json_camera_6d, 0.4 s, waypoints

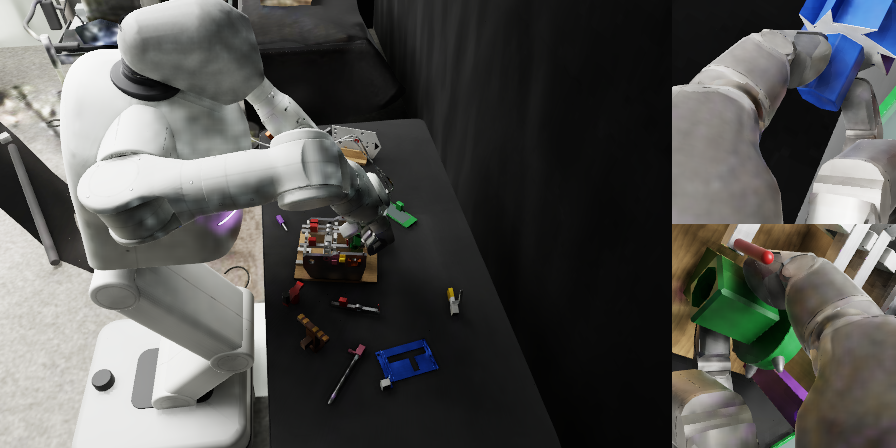R 49 49 1280, -49 57 66, -87 -38 -32, 18, tips -43 -81 195, -42 -108 196, -24 -78 97, -5 -82 91, 16 -87 80. L 62 -119 1435, 41 52 -75, 43 62 66, 14, tips -41 84 193, -43 107 194, -25 77 99, -5 79 94, 14 83 85. Camera 1058, 0 -69 -73
{"right": {"position": [0.049, 0.049, 1.280], "rotation": [-0.074, 0.730, -0.680, -0.867, -0.384, -0.318], "gripper": 0.018, "thumb": [-0.043, -0.081, 0.195], "index": [-0.042, -0.108, 0.196], "middle": [-0.024, -0.078, 0.097], "ring": [-0.005, -0.082, 0.091], "little": [0.016, -0.087, 0.080]}, "left": {"position": [0.062, -0.119, 1.435], "rotation": [-0.809, 0.588, -0.028, 0.426, 0.617, 0.662], "gripper": 0.014, "thumb": [-0.041, 0.084, 0.193], "index": [-0.043, 0.107, 0.194], "middle": [-0.025, 0.077, 0.099], "ring": [-0.005, 0.079, 0.094], "little": [0.014, 0.083, 0.085]}}

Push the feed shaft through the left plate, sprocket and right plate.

{"right": {"position": [0.048, 0.049, 1.281], "rotation": [-0.074, 0.730, -0.680, -0.866, -0.385, -0.318], "gripper": 0.000, "thumb": [-0.043, -0.081, 0.195], "index": [-0.042, -0.108, 0.196], "middle": [-0.024, -0.078, 0.097], "ring": [-0.005, -0.082, 0.091], "little": [0.016, -0.087, 0.080]}, "left": {"position": [0.062, -0.114, 1.431], "rotation": [-0.808, 0.588, -0.028, 0.425, 0.616, 0.663], "gripper": 0.000, "thumb": [-0.042, 0.083, 0.193], "index": [-0.043, 0.107, 0.194], "middle": [-0.025, 0.077, 0.099], "ring": [-0.005, 0.079, 0.094], "little": [0.014, 0.083, 0.085]}}
